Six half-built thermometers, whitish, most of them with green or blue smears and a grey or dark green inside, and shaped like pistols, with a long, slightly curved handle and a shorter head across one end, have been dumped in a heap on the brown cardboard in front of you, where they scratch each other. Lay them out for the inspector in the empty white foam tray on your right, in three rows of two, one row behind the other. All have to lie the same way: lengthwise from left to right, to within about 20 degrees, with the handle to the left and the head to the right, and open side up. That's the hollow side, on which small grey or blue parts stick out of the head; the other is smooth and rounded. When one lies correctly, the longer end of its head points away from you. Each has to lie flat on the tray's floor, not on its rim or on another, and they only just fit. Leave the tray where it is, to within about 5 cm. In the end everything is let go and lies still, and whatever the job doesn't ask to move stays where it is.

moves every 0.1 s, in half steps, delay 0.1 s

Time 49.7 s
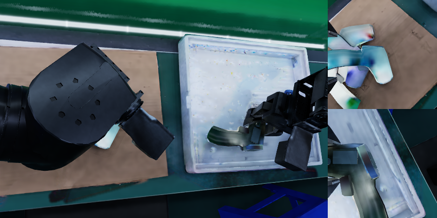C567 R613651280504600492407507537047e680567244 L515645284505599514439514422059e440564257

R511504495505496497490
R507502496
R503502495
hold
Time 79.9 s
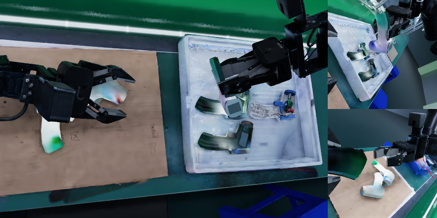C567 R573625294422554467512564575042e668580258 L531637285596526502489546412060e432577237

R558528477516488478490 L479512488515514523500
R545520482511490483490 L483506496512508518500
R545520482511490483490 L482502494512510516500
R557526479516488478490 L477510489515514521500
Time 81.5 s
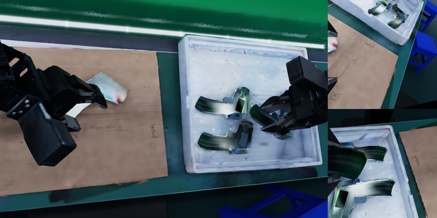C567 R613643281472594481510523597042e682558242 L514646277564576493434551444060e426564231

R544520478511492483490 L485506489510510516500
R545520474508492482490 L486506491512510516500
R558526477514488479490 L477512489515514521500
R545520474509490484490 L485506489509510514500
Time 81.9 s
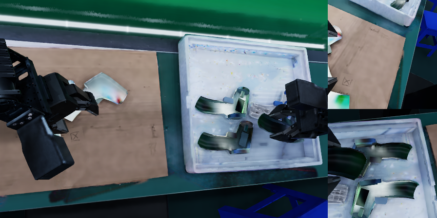C567 R623647278485598489506512599042e683555239 L510648275554584495424546454060e425562229

R547520473508492482490 L484506491512510516500
R553524478514490479490 L479510490515512521500
R545522474509492484490 L487506488510510516500
R520512479501496494490 L483508487512510518500
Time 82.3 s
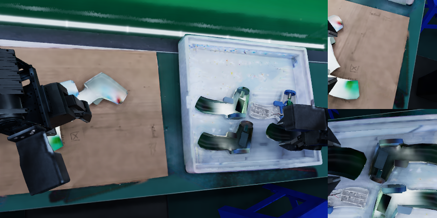C567 R632651275499600497500503600042e684551235 L506650273542591499415539464060e424561227

R506504490 L473512488518514525500
R502500498 L477510480516516525500
L482510482511514520500
L486510485509510514500
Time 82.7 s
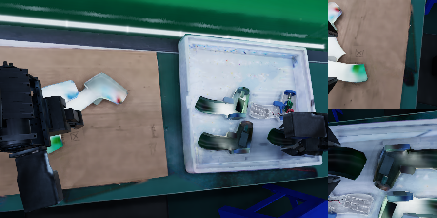C567 R634652273500600497499503600042e684550235 L501652271524597507406525478060e424561225

L492506492506504509500
L495504489504504507500
L492506493504506509500
L492506492504506507500
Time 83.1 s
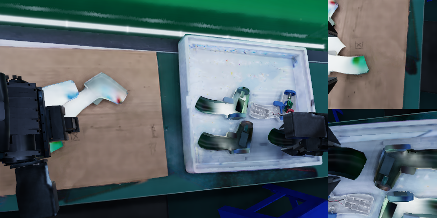C567 R634652273500600497499503600042e684550235 L499653269517598511403519483060e424561225

L492506493506504507500
L492506492504504509500
L494506489504506507500
L498504492503504505500
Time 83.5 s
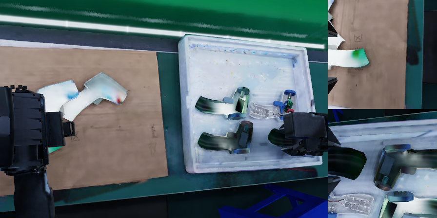C567 R634652273500600497499503600042e684550235 L497654269513598514402514486060e424562224

L498502492
L501502496
hold
hold
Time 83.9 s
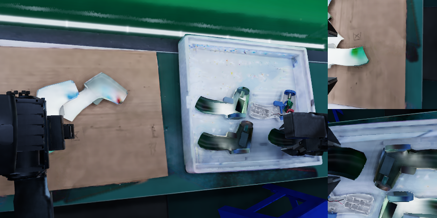C567 R634652273500600497499503600042e684551235 L496654268511598515402513488060e424562224

R500524498501502494490 L505530505500502498495
R501550496499502488490 L508558510501502496495
R493548487496502493490 L504554507
R494544489 L502548502
R499546496 L504550507
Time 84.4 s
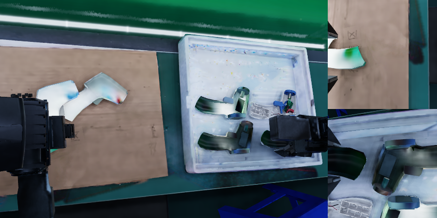C567 R634660273506600498500502600042e683560237 L498664270513598516402515489056e426566229

R499542496 L503548503
R499532496 L503538503
R498516498498500500514 L502522502500500500460
R500506498498500500507 L500508500500500500460
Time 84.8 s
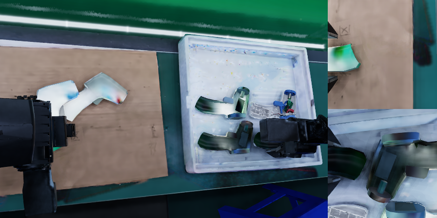C567 R634666273506600497500503600042e682564238 L499671271513598516402515489050e427569232

R498502500500500500506 L500502498500500500460
L500502498500500498460
L500502498500500498460
L500502498500500500460
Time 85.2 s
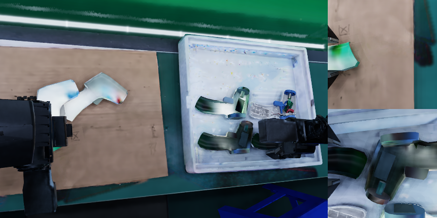C567 R634666273506600497500503600049e682565238 L499671271513598516402515489042e428570232

hold
hold
R500470500
R500440500
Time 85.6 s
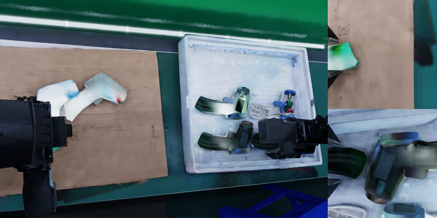C567 R634666272506600497500503600049e682564238 L499671271513598516402515489042e427570232

R500452508
R496452511 L500486498
R489440506502500502500 L500474500
R488434513 L501468504
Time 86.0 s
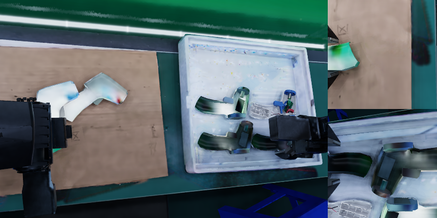C567 R633654272506600497501503600049e683558237 L499670270513598515402515489042e427569231

R494460510 L500478510
R492480510506498507500 L500472508
R489488506505498511500 L502462508
R494486511506498509500 L502460510
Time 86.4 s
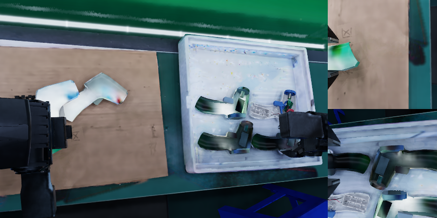C567 R631648273501600499500501600049e684553236 L499665270513598515402515488042e426567230

R494490511506498507500 L502468510
R496492509505498505500 L500474508
R497492507503498505500 L500476508
R497494503 L500480508
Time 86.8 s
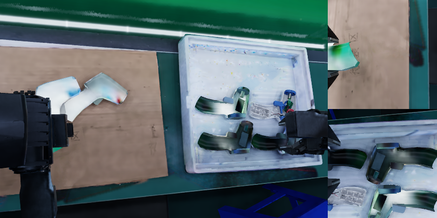C567 R629647275496600502498498600049e684549234 L499660270513598515402515489042e425565228

R499496504502500502500 L502482508
R497496503503498503500 L502484508
R497494503 L502484508
R498496502503500503500 L499484506
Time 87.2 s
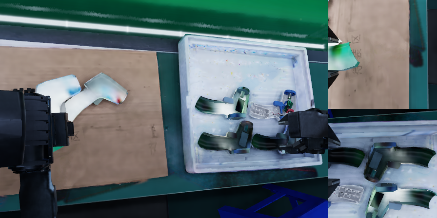C567 R629646275495600503497497600049e685547234 L499658270513598515402515489042e425564228

R496496501 L499486506
R502498500 L499490506
L502494508
L501494506
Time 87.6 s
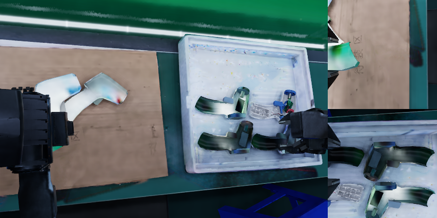C567 R628646275493600504497496600049e685545233 L499657270513598515402515489042e425563227

L501494506
L501496506
L501496504
L501498504
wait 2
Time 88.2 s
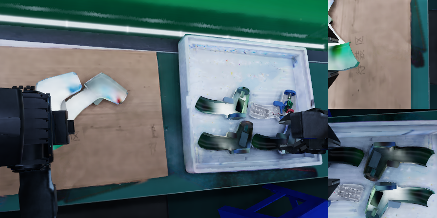C567 R628646275493600504497496600049e685545232 L499656271513598516402515489042e425563228

hold
R472490510507496513500 L516488507489496488490
R443480521514492526500 L530478514481494478490
R465484516510496518500 L517482523491496486490
R467484516510496518500 L517482521491494486490
R447480522514494526500 L530478516483492477490
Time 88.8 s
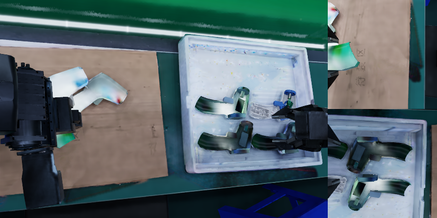C567 R619643278479597510494488599049e685542231 L504653273525597506405525483042e425563230

R465486516508496517500 L519484520491496486490
R465486516508496519506 L518484518489496486490
R445480520514492528506 L530476514481492478490
R466488514510496516505 L518484518490494484490
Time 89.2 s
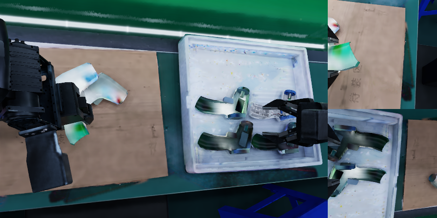C567 R609639282462591517493479597052e685541230 L509649275538592497410536475042e426562233

R466488514510496516500 L518484518488496484490
R445480520514492526500 L530478516481494478490
R462488514508494519500 L518484518491494486490
R462488514508496519505 L518486515488494484490
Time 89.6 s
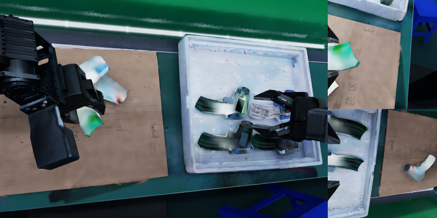C567 R600635285448582522493470595055e685542230 L514644278551585489417545467042e428563237

R445480520514494528505 L530478514481492478490
R460488513510494518500 L520488516489494486490
R462490512508494519500 L521486512488496484490
R443482521512492528500 L531478512480494476490
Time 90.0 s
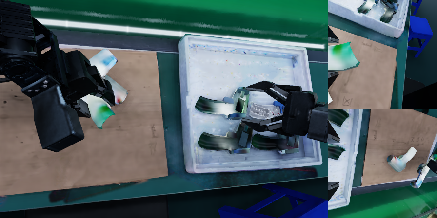C567 R591632288435571526494461592059e685545232 L519640281562577484425552459042e429564241

R462490512508496519500 L519488512486496485490
R459490511508496519505 L519490512486494485490
R445482518514492526505 L530478514481492478490
R460490513508494519500 L521488510488496484490e513502522
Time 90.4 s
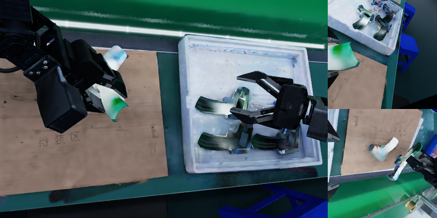C567 R581628292423557529498453588062e684551235 L525636284573565479435557449042e432566245

R458490513508496519500 L521488512488496484490e513504522
R443480519514494528500 L528480514481494480490
R457488509508494519500 L521488512486494485490
R459490511508494519506 L520490508486494485490
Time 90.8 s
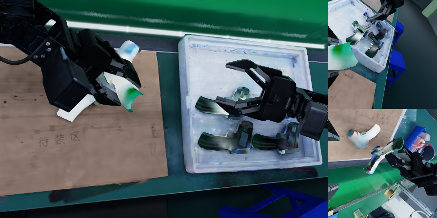C567 R571624295414541529502446584063e682561239 L530631287582552476445559441042e435568250

R445482518514492528506 L529480512481492478490
R458490513508494519500 L520490508486496485490
R485500505 L520490508486496485490
L530478516480492476490
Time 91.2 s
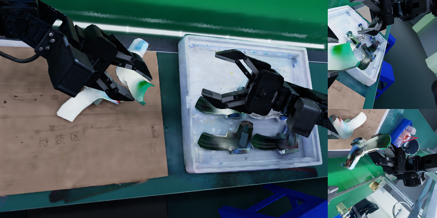C567 R564621298408528528507441580069e680569243 L535627289589538475456559433042e438572253

L538476516477492472490
L536478515477492472490
L522490505486496485490
L518494506487496488490
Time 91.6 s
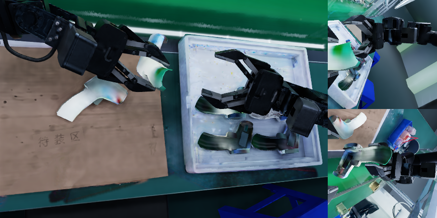C567 R564622298408528528506441580069e679569243 L542622293596518476470555422042e443577256

L521486512486494483490
L524488507486496483490
L513496501492498492490
L511496502494498493490
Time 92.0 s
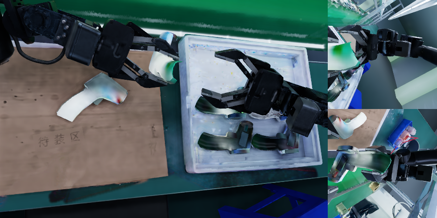C567 R564622298408528528506441580069e679569243 L546619295597506478479551417042e447581257

L511494504492498492490
L513494503492498492490
L509496502494498493490
L507496503494498493490
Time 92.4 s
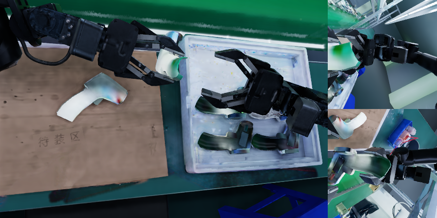C567 R564622298408528528506441580069e679569243 L548617296598499480483548414042e448583258

L507496503494498493490
L508496500494498493490
L508496500495498495490
L504500501
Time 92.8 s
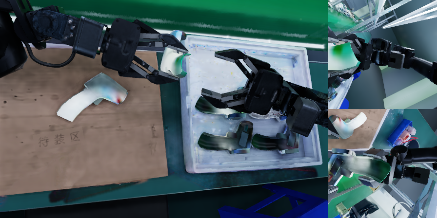C567 R564622298408528528506441580069e679569243 L549616297598494482486545412042e450584258

hold
hold
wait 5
R475508506501508504494
R454514512499514506494
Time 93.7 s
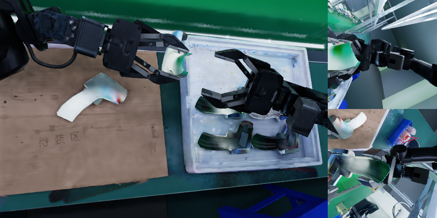C567 R563622299408527529508441580068e679570243 L549616297598494482487545412042e450584258

R447516503497512507500
R469510499498506502500
R477508499
R477508507
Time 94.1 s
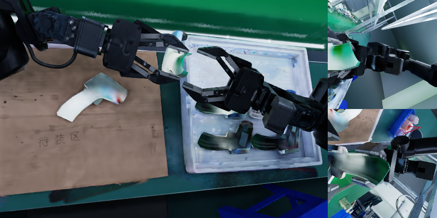C567 R555624300410525535515441580064e676577246 L549616297598494482487545412042e450584258

R475508508
R481506506
R487506505
R489506505
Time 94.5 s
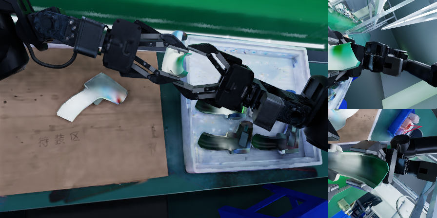C567 R551625302410525535515441580064e673581248 L549616297598494482487545412042e450584258

R490506502
R490506502
R490506502
R490506502
